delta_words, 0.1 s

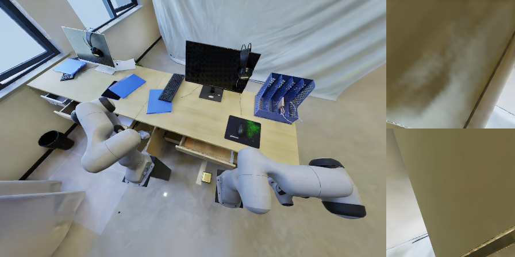R 697 1071 145, 13 45 88, -86 -40 33, 0. L -477 1084 540, 69 33 65, -70 53 48, 0. Camera 867, 0 88 47, 100 0 0

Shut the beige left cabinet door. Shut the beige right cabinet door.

R left 15 down 34 near 32 tipnear 6 ccw 2 tipleft 8 L left 12 down 30 near 38 tipnear 9 cw 3
